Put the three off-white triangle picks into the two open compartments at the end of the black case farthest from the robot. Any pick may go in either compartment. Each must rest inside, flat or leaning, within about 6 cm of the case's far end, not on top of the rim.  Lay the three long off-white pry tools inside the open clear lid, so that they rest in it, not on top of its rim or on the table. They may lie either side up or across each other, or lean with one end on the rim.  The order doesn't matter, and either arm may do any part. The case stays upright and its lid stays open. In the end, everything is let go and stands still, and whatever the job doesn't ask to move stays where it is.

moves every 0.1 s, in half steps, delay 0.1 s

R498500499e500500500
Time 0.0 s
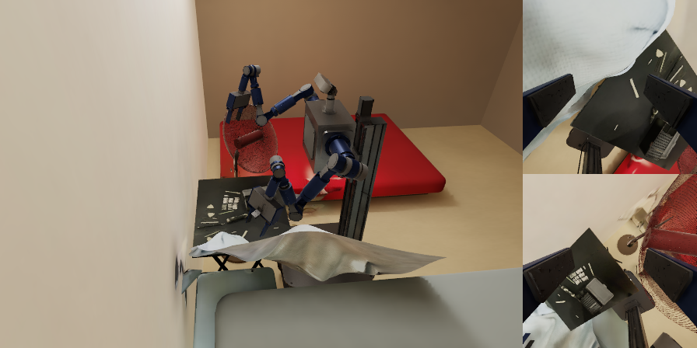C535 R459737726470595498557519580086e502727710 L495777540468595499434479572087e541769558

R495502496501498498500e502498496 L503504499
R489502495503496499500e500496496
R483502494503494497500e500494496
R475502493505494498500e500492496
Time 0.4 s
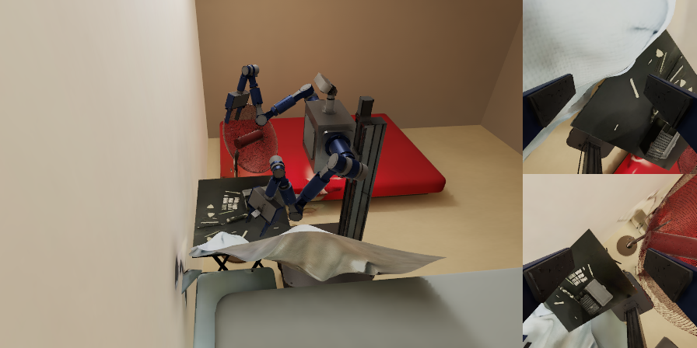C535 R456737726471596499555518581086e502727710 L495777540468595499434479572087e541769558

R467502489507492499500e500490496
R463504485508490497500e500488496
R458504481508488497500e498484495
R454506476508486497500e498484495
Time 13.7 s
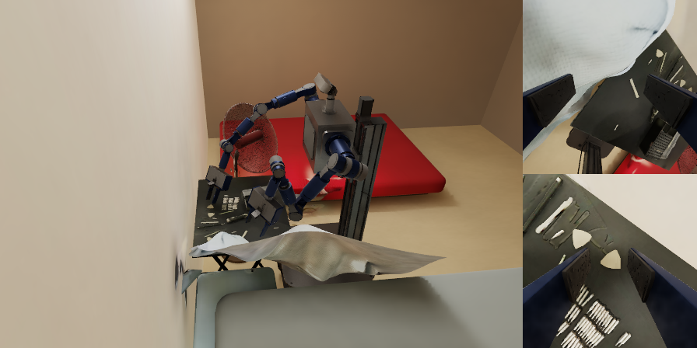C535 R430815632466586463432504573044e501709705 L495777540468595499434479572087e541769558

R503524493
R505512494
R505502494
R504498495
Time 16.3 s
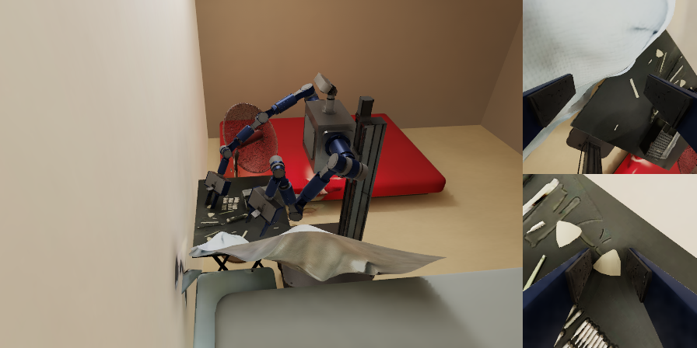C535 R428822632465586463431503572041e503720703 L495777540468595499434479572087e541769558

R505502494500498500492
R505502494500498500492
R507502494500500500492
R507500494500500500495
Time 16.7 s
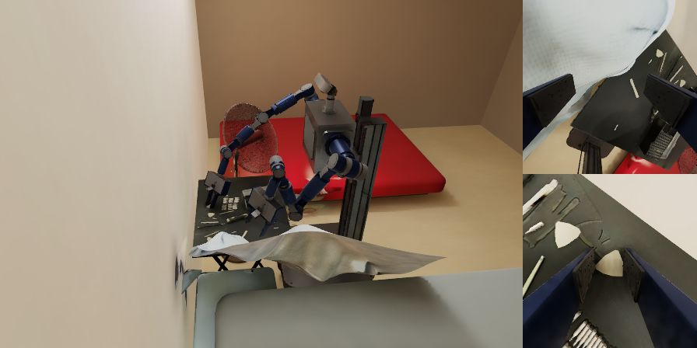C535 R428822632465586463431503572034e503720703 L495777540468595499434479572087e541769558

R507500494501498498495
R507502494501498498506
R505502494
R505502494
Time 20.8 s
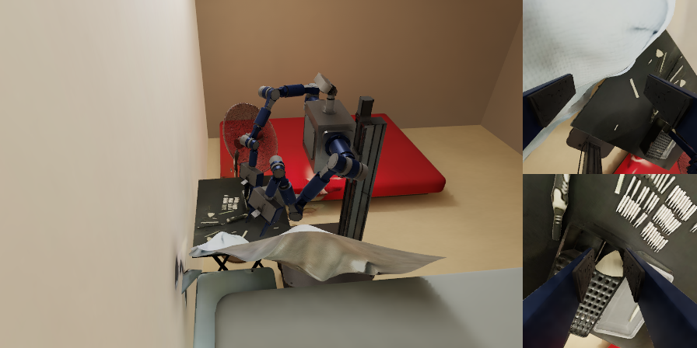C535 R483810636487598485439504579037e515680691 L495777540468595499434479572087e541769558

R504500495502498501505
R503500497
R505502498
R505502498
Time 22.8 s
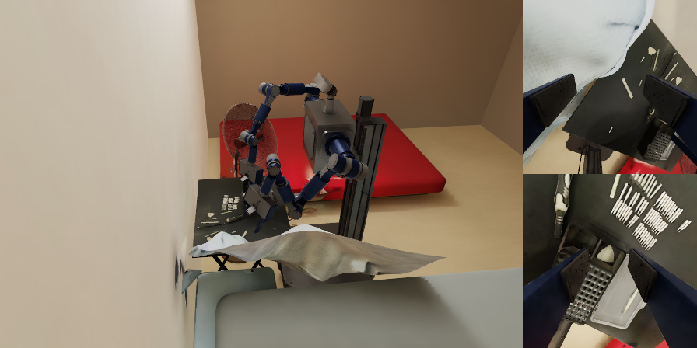C535 R481805641487598486438503578046e514676696 L487779549467594499439479577083e541769562

R439484608 L417530598491532505493
R439488613 L419538599491534505491
R440488611 L419544599489536504493
R442488606 L420548597487538505491
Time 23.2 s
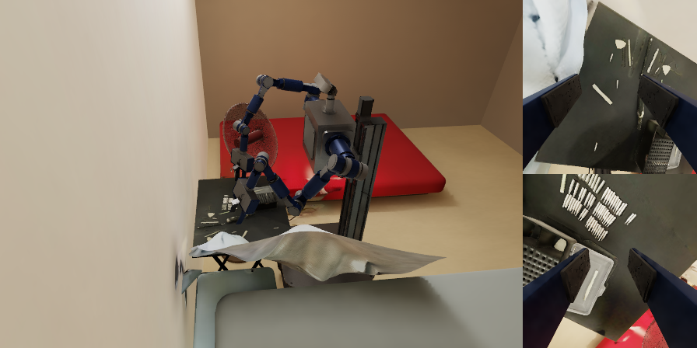C535 R468801664487598486438503578046e507671714 L469786570463593501460483590070e542769568

R444490602 L420550597487538505492
R454492585 L420550597488536503491
R464494567 L418546596488536503493
R477496545 L418546596488534503492
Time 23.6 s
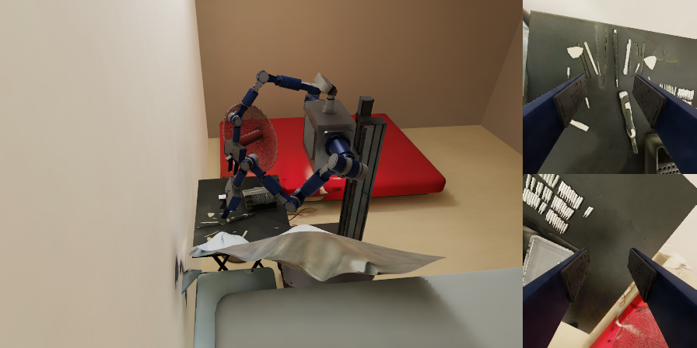C535 R458799683487598486438503579046e504670730 L452798591462592503488492599056e538765571

R486496525 L418546596488530501494
R493498510 L428546584490524502495
L437546570492520503500
L462544544496512500500
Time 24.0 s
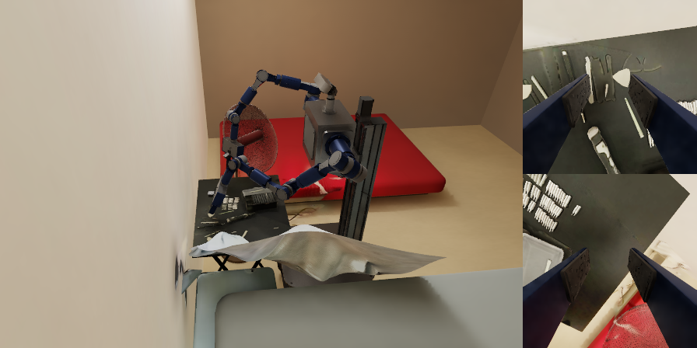C535 R455799688487598486438503579046e503671734 L436810610461592503509500600047e529753577

L478536523499506502500
L490528511
L498516504
L500506500
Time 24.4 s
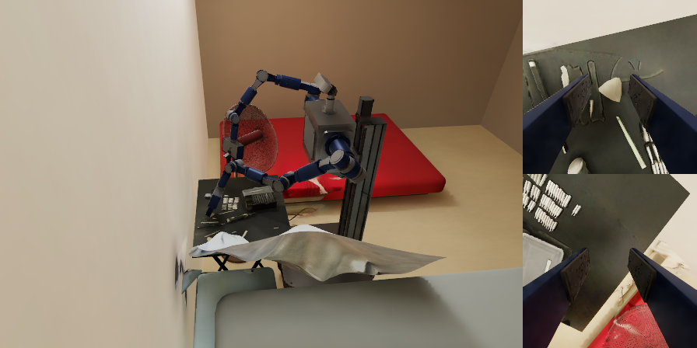C535 R455799688487598486438503579046e503671734 L432817615461592503514502599046e526746581

hold
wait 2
L500508500
L498514499
L500516500
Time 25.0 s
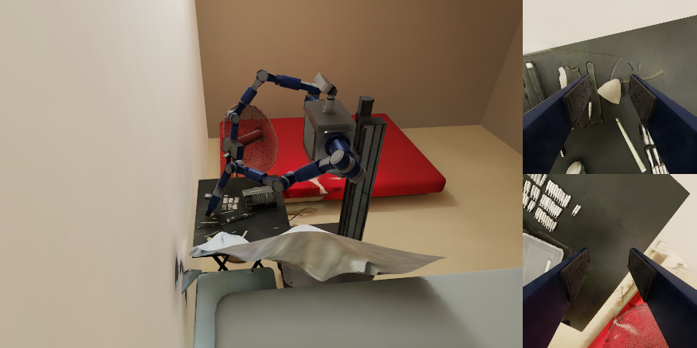C535 R455799688487598486438503579046e503671734 L431818615461592504514502599046e526745581

L500514500
L500512500
L500510500
L500506500500500500495
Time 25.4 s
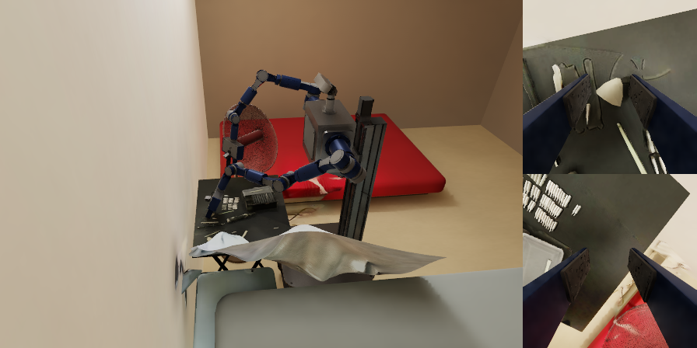C535 R455799688487598486438503579046e503671734 L431821615461592504514502599046e526745581

L500502500500500500495
L500500500500500500492
L500502500500500500492
L500502500500500500492
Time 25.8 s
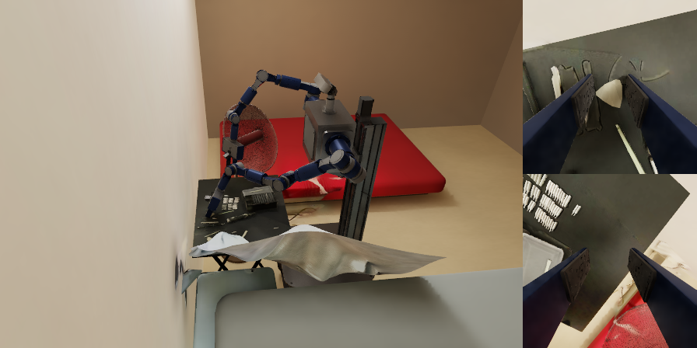C535 R455799688487598486438503579046e503671734 L431821615460592504515502599036e526745581

L500500500500500500492
L501500498500500500492
L501502498500500500495
L502502501500500500495
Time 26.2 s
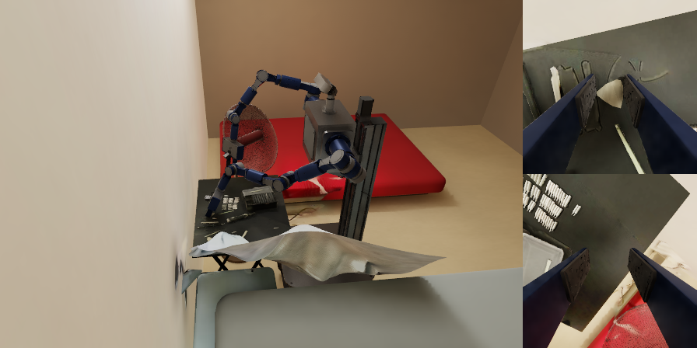C535 R455799688487598486438503579046e503671734 L431821616460592504515502599033e526745581

L502500501500500500506
hold
hold
hold
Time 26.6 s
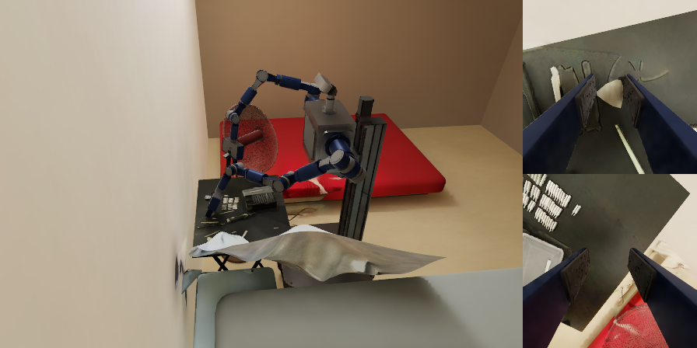C535 R455799688487598486438503579046e503671734 L431821616460592504515502599033e526746581

L500488500498500499508
L500474500
L527456508500500496500
L553444514501502494500
L586460520499504488500
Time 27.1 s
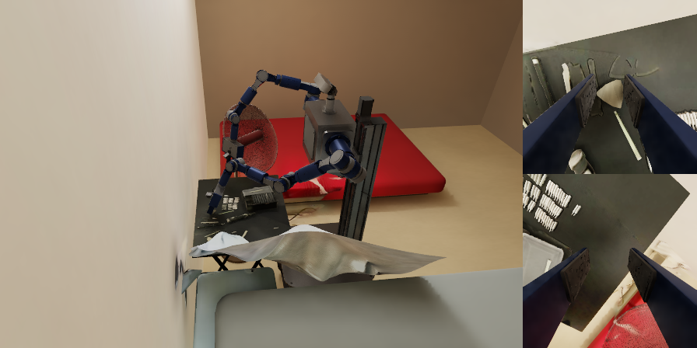C535 R455799688487598486438503579046e503671734 L435814616462593503514502599033e528748581

L613476528497506483500
L620482527496508480500
L617482528498508481500
L611484527497506483500
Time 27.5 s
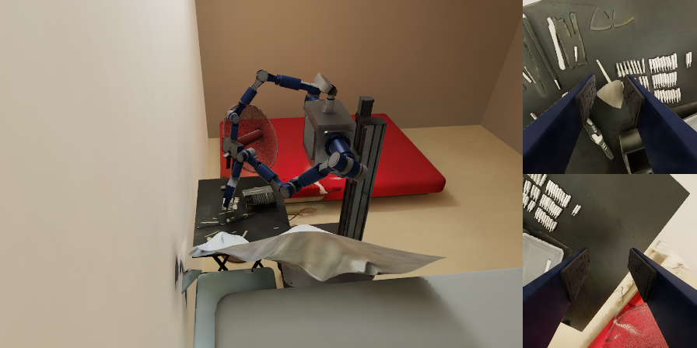C535 R455799688487598486438503579046e503671734 L458808621475597502519503598033e535757584

L605486526498506486500
L587492522499504488500
L569498517500502491500
L540506510
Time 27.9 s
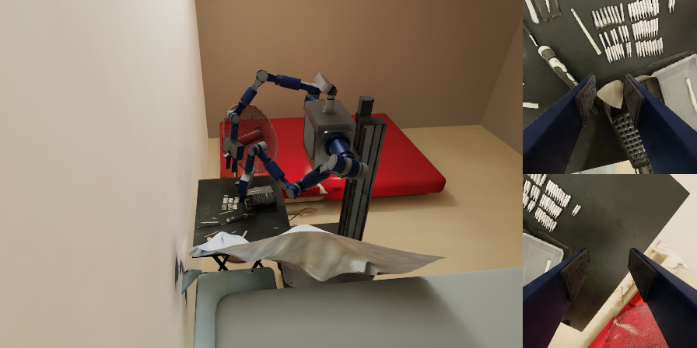C535 R455799688487598486438503579046e503671734 L479805626484599502523502597033e542762589

L518514504
L505508503
hold
hold
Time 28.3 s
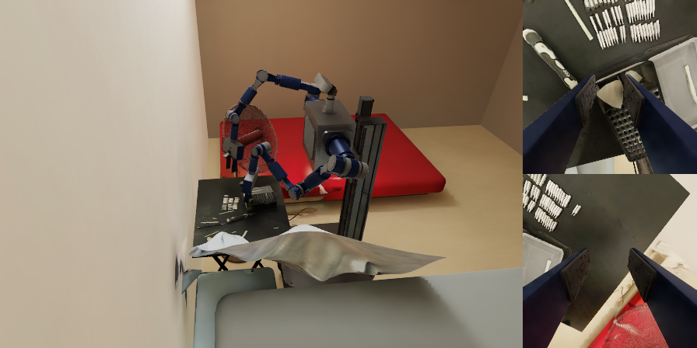C535 R455799688487598486438503579046e503671734 L483806627486599502524501597033e545764590

hold
L498506499500500500490
L499512497
L501512498
L501510498
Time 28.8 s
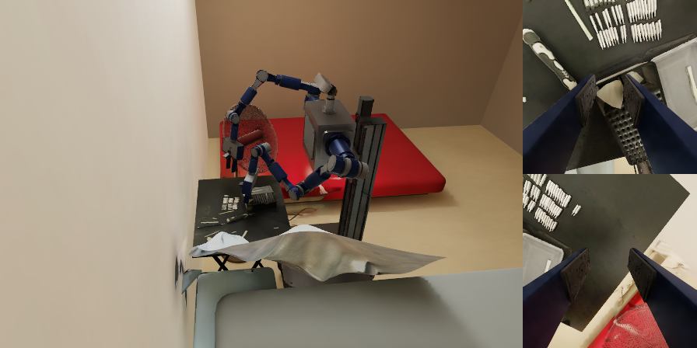C535 R455799688487598486438503579046e503671734 L483808627485599502524501597033e545764589

L500506500500502500514
L500502500500502500513
L500500500500500500505
hold
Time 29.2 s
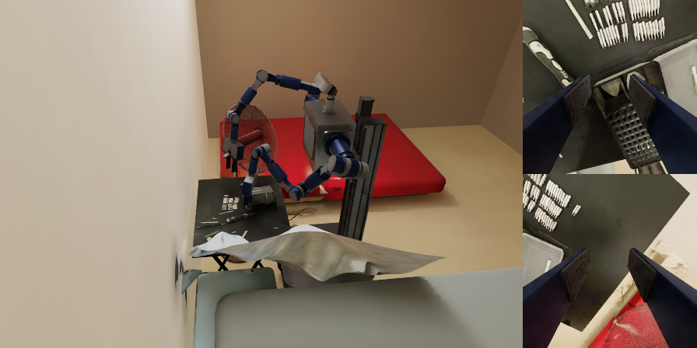C535 R455799688487598486438503579046e503671734 L483809627485599502524501597046e546765589

hold
hold
L499488493500496500500
L500478485500494500500
L498482448503468499500
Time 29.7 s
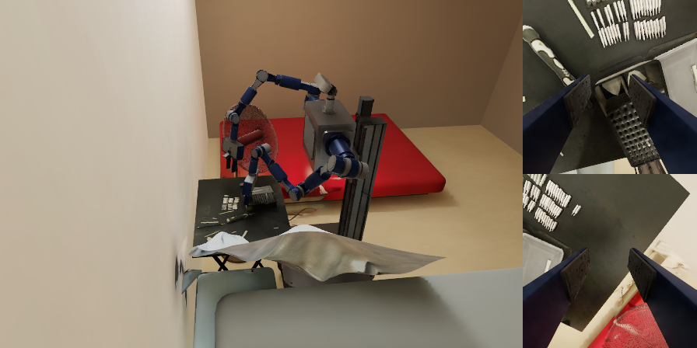C535 R455799688487598486438503579046e503671734 L483808626486599502523502597046e546765589

L494486413503444497500
L495498401504430495492
L495504401505420494492
L497508406505420494494
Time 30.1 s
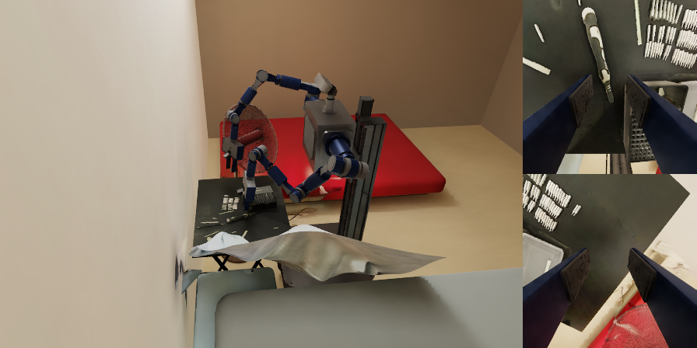C535 R455799688487598486438503579046e503671734 L482805609488599499478498598039e546766587

L496510408505420494500
L495512405504420491494
L494510403504420491495
L494518407502430490500
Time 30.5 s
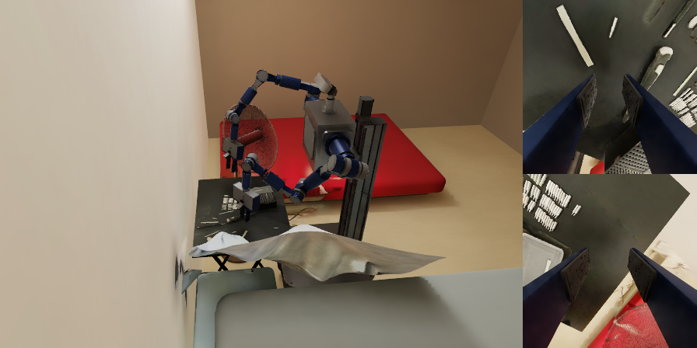C535 R455799688487598486438503579046e503671734 L481808588495600498425498566031e545766585

L495526416502442492500
L498532448502468496500
L497536477501490498500
L499528493
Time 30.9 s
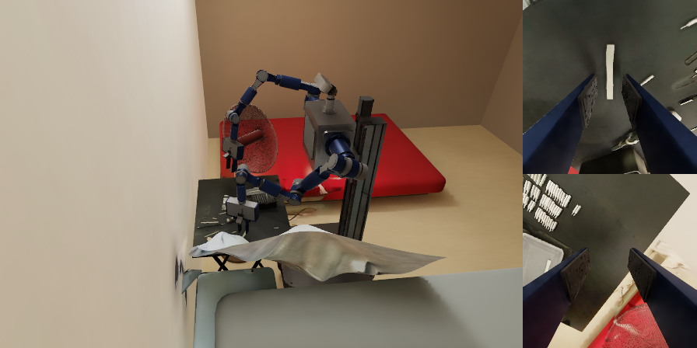C535 R455799688487598486438503579046e503671734 L479813573501600498407501536030e543765581

L501516498
L500506500
hold
hold
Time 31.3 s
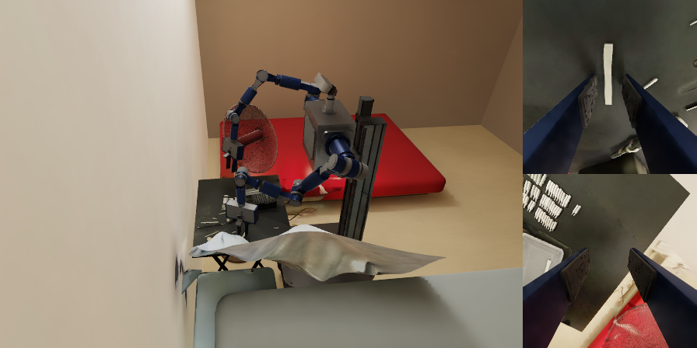C535 R455799688487598486438503579046e503671734 L479816573501600498407502536030e543766581

hold
L502510496
L505520494
L503518497
L501514498
L500508500500498500470
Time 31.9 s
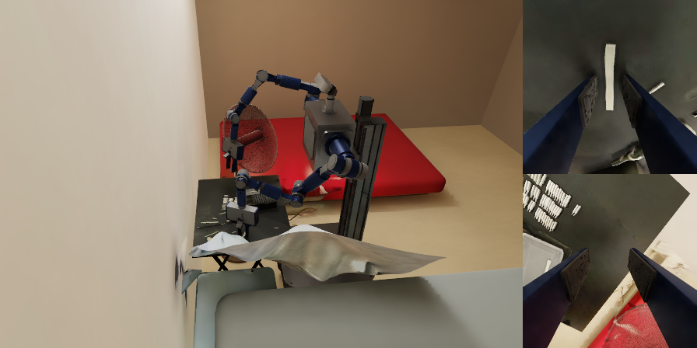C535 R455799688487598486438503579046e503671734 L479819573501600498407501536030e544767580

L500502500500498500470
L500502500500500500491
L504508500501500498491
L500500500500500500491
